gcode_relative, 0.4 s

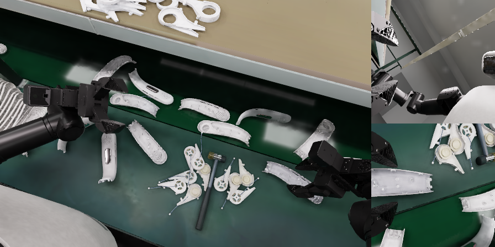R 378 -490 45, 9 33 -94, 97 -25 0, 64. L 302 -16 363, -17 -83 53, -84 -16 -52, 63. Camera 146 -204 759, 38 13 -91, 33 -95 0

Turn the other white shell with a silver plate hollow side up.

T1 G91 G1 X-0.8 Y-0.2 Z15.8 A0.0 B0.0 C-0.1 S64.8
